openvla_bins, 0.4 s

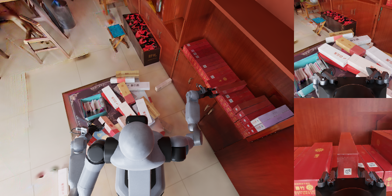R 642 -56 1434, 91 -12 39, 31 83 -46, 47. L -385 188 1290, 21 -40 89, 97 23 -12, 90. Camera 1360, 2 -48 -88

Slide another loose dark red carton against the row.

155 148 118 128 128 128 90 128 128 128 128 128 128 255
